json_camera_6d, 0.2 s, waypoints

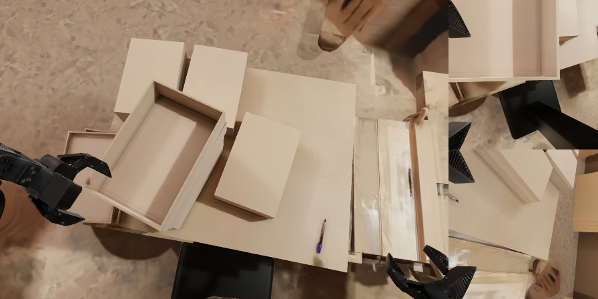R 495 269 752, -15 -59 80, 98 -18 6, 103. L -297 114 644, 30 42 86, -45 85 -26, 103. Camera 1096, 0 -29 -96
{"right": {"position": [0.495, 0.269, 0.752], "rotation": [-0.107, -0.790, -0.603, 0.983, -0.177, 0.058], "gripper": 0.103}, "left": {"position": [-0.297, 0.114, 0.644], "rotation": [0.839, 0.309, -0.447, -0.452, 0.854, -0.258], "gripper": 0.103}}

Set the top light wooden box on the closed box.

{"right": {"position": [0.495, 0.269, 0.752], "rotation": [-0.107, -0.790, -0.603, 0.983, -0.177, 0.058], "gripper": 0.103}, "left": {"position": [-0.295, 0.117, 0.646], "rotation": [0.842, 0.305, -0.444, -0.446, 0.857, -0.259], "gripper": 0.064}}
